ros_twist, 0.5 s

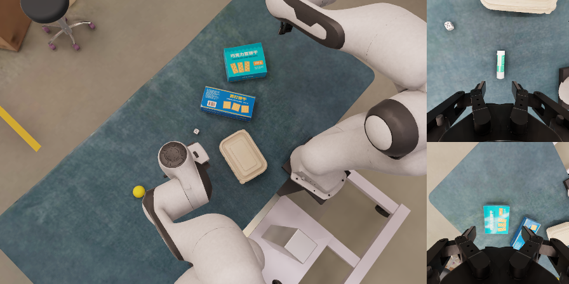R 406 -432 320, 2 2 -100, -82 57 0, 85. L 282 129 143, -3 2 -100, -98 18 3, 50. Camera 119 156 1233, 16 -16 -97, -71 -71 0

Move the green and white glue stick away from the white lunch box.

right_twist: {linear: {x: 0.000, y: 0.001, z: 0.000}, angular: {x: 0.00, y: -0.01, z: 0.01}}
right_gripper: {position: 0.085}
left_twist: {linear: {x: -0.012, y: -0.017, z: -0.026}, angular: {x: 0.01, y: 0.01, z: -0.02}}
left_gripper: {position: 0.050}
